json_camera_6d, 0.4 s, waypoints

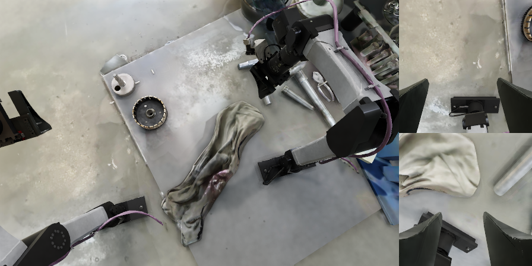R 225 -146 676, -30 26 92, 68 -62 40, 52. L -423 -7 484, -13 -26 96, 96 -28 5, 87. Camera 784, 0 -18 -98
{"right": {"position": [0.225, -0.146, 0.676], "rotation": [-0.670, -0.742, -0.012, 0.677, -0.618, 0.400], "gripper": 0.052}, "left": {"position": [-0.423, -0.007, 0.484], "rotation": [-0.259, -0.922, -0.287, 0.958, -0.284, 0.049], "gripper": 0.087}}

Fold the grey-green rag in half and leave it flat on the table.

{"right": {"position": [0.210, -0.119, 0.799], "rotation": [-0.818, -0.575, 0.004, 0.474, -0.670, 0.571], "gripper": 0.044}, "left": {"position": [-0.423, -0.007, 0.484], "rotation": [-0.259, -0.922, -0.287, 0.958, -0.284, 0.049], "gripper": 0.087}}
